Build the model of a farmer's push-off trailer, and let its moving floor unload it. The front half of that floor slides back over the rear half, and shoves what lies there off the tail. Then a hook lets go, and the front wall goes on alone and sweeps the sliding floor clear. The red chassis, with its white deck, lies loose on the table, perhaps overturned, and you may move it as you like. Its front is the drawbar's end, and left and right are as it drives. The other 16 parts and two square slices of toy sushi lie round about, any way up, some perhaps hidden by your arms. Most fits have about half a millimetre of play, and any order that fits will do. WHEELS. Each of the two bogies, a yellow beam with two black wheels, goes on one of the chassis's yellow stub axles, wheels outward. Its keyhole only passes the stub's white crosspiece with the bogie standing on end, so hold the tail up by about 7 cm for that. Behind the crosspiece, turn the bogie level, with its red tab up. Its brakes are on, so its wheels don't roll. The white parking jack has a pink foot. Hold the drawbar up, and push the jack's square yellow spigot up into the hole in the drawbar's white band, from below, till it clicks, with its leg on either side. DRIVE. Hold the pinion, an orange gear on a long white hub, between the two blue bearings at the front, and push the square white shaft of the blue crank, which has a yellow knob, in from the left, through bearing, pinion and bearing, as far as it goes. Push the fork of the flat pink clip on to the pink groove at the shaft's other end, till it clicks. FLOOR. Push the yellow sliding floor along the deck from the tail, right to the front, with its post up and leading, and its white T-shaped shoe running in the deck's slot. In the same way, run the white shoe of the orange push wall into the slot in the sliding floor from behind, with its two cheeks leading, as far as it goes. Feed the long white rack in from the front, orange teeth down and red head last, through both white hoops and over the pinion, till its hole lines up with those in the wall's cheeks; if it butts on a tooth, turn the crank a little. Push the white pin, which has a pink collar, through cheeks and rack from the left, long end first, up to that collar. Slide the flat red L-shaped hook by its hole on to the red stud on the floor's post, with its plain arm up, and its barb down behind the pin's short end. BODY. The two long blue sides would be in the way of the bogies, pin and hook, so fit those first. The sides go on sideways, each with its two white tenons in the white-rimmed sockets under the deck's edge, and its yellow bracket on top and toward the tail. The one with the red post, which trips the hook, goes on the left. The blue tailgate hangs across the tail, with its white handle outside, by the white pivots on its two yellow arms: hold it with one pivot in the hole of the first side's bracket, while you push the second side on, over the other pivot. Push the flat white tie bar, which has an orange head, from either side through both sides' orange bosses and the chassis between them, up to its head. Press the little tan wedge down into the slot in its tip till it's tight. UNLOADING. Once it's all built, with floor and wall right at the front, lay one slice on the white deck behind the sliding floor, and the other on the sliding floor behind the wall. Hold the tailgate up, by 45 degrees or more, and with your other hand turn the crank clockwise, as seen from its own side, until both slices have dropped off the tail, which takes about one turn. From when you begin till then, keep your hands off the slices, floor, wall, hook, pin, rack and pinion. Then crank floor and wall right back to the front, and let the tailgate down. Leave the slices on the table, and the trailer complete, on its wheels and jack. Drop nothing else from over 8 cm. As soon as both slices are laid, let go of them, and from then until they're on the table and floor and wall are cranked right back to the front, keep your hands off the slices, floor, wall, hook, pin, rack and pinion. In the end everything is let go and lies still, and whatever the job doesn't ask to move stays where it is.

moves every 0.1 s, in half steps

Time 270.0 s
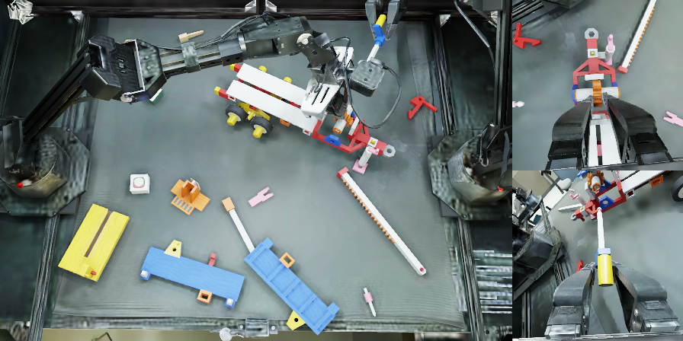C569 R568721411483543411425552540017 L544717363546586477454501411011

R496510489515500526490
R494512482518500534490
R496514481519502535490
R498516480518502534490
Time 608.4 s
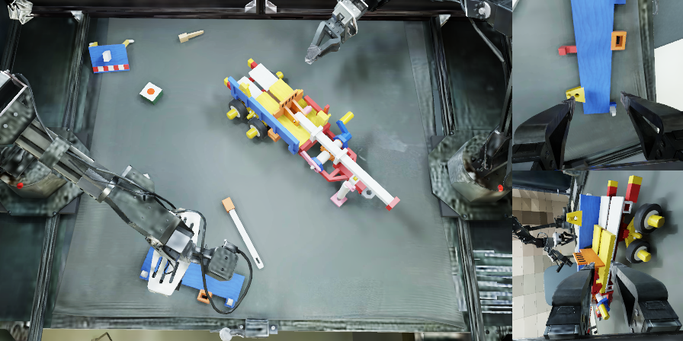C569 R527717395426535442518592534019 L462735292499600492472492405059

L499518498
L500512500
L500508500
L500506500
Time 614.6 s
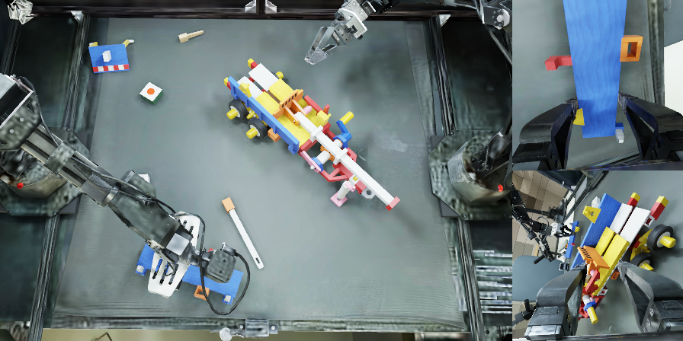C569 R526711390422535448494579562039 L462740292501600491470492405052

R493470469531488525500 L566430533488496468490
R495480475522492517500 L558448531489496474490
R495482475519492517500 L554454535491496473490
R496480477523492519500 L555452537490500468490
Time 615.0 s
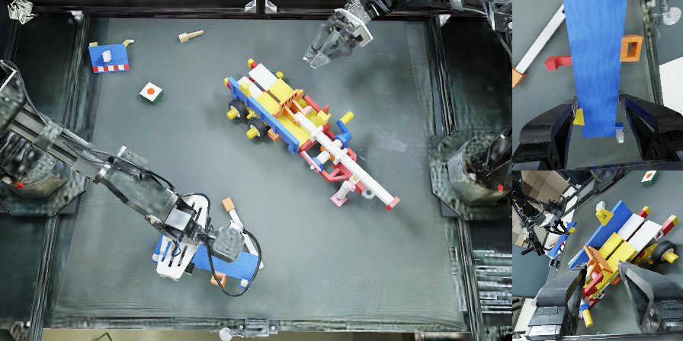C569 R526708387421534449482566573039 L472732297517597485470491405052

R496480477522492517500 L555452537493500469490
R495478475523492519500 L556450543494500466490
R495478473526492520500 L557450545495502464490
R496482477522494517500 L551454539497502467490
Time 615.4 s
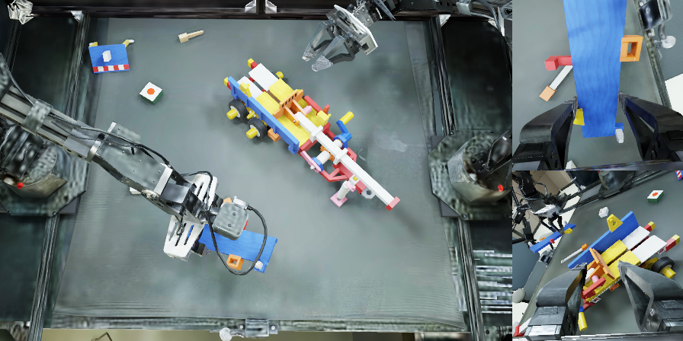C569 R525704384419533451471551581039 L481725304534592482467494406052

R496480474522494517500 L552452544498500466490
R496480474526492520500 L553448545499504463490
R496484477519492517500 L544454539500502469490
R495482475520492518500 L546452542501500467490
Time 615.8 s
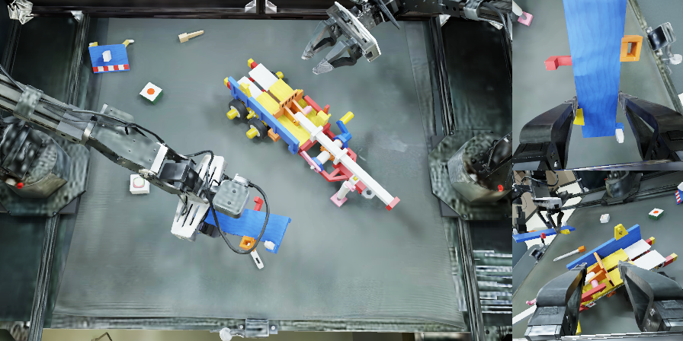C569 R525701382418531452463534586039 L488719310550584481464500407052

R495478473525492522500 L550448545504504463490
R495482475519492517500 L540456536502502468490
R494482474521492515500 L541456541506502466490
R491482470526492520500 L546448545510504462490
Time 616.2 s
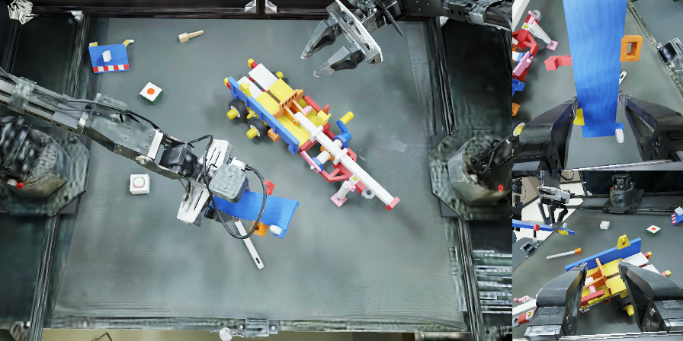C569 R524697378416528453456515588039 L495713316564574481462510408052

R478490467519494517500 L549444555514504457490
R468504466507496508500 L549440562516500456490
R474510476 L544444562518500456490
R486510485 L542444563523500456490
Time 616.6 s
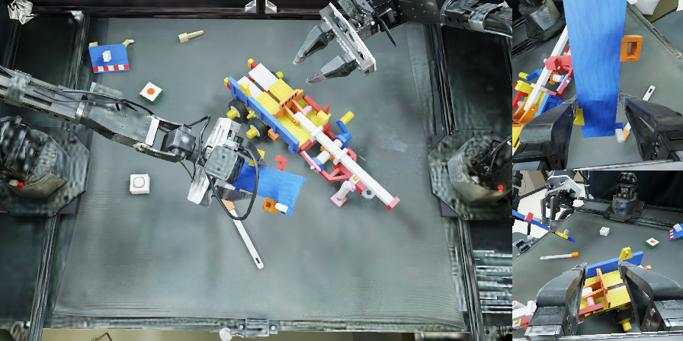C569 R520696374416527453453506588039 L502706324579560486464526410052

R495508496 L538448568524502462490
R497510495 L525462546515502475490
R497510495 L512478523506500487490
R497510495 L504484507503500493490
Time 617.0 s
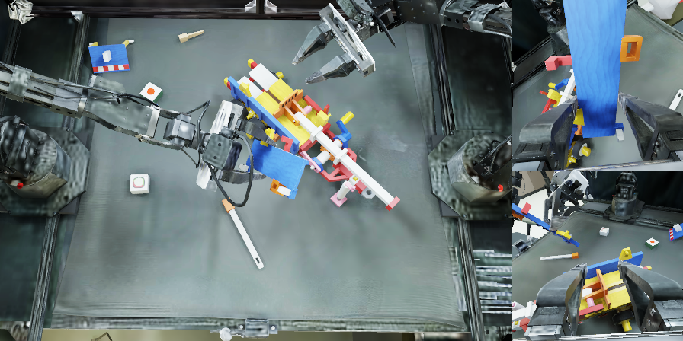C569 R520696374416527453453506588039 L506701332587549490468540414052

R497508495 L503488505
R499506498 L503488505
L502490503
L503492505
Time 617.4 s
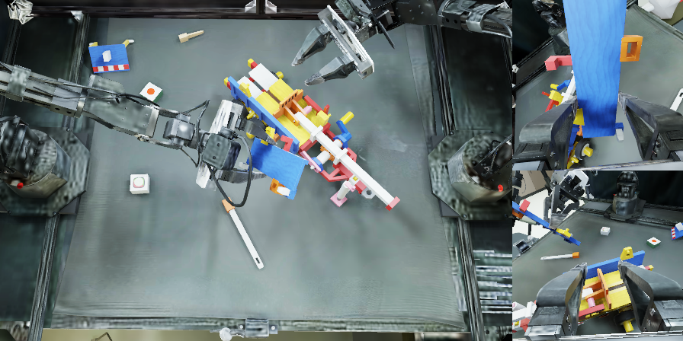C569 R520697374416527453453507588039 L506700333587548491468542415052

L502494503
L503494501
L501496502
L502496499
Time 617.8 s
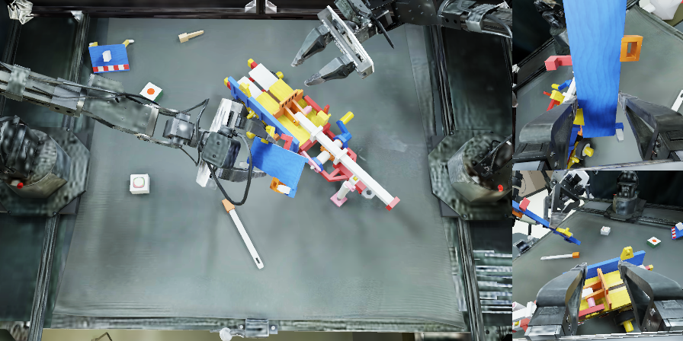C569 R520697374416527453453507588039 L507700333587548491468542415052

hold
hold
hold
hold
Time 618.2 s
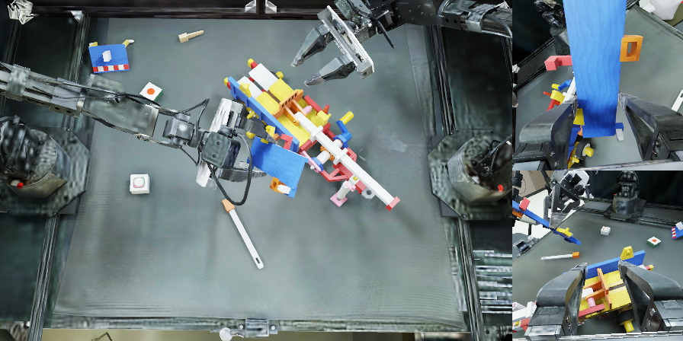C569 R520697374416527453453508588039 L507700333587548491468542415052

hold
R507498503 L508496509508502490490
R513496506 L515492521517506485490
R517494509 L518494538526504477490
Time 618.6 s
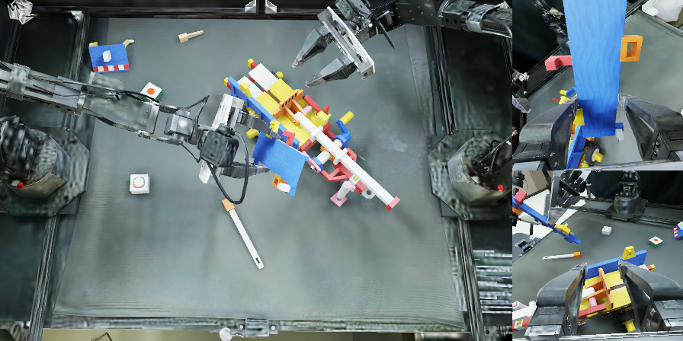C569 R520697373416527452452508588039 L509696335591541491469550419052

R517492513 L518500550532500476490
R503494505 L514510559532492479490
R488498496 L511510566533488481490
R487496494 L504512572532484483490
